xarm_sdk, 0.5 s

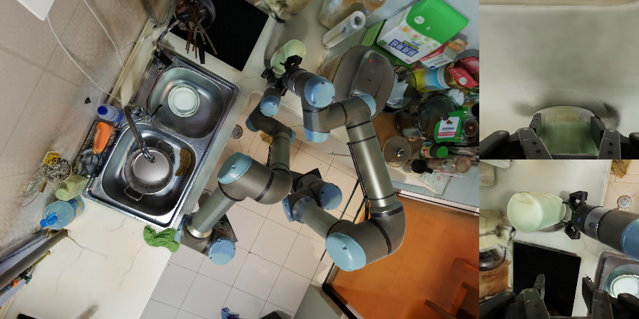R 566 -200 549, 38 -10 -92, -66 66 -35, 46. L 597 -317 224, 45 -55 -71, 78 63 0, 59. Camera 478 213 1555, -14 -15 -98, -39 -90 19
right.set_servo_cartesian([566.3, -199.8, 548.9, -159.2, 10.8, -130.8])
right.set_gripper_position(450)
left.set_servo_cartesian([596.6, -316.8, 223.5, 179.7, 44.9, 128.9])
left.set_gripper_position(575)

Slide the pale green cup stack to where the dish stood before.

right.set_servo_cartesian([566.2, -199.9, 549.0, -159.2, 10.9, -130.8])
right.set_gripper_position(451)
left.set_servo_cartesian([616.8, -340.9, 223.1, 179.6, 44.9, 128.8])
left.set_gripper_position(578)
